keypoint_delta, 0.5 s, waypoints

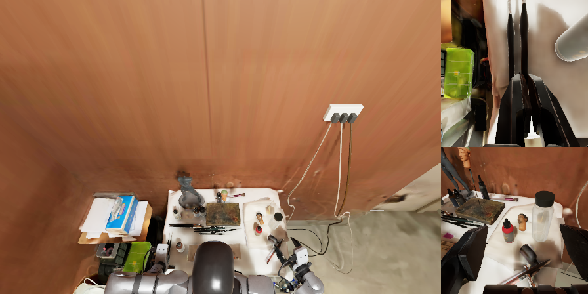R 272 902 223, -36 25 90, 93 6 36, 80. L -262 1063 204, 3 82 57, 100 -2 -3, 4. Camera 1087, 0 76 65, 100 0 0

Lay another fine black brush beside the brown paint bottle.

R500500500500500500500500500 L499511490492506493501505493
